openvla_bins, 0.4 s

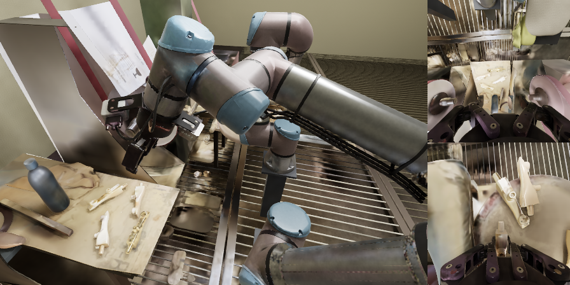R 291 -225 1469, 1 78 62, -33 59 -74, 28. L -172 36 526, -45 64 63, -26 58 -77, 88. Camera 768, -1 -79 -62

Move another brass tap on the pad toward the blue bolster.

126 104 100 127 126 127 0 128 128 128 128 128 128 255
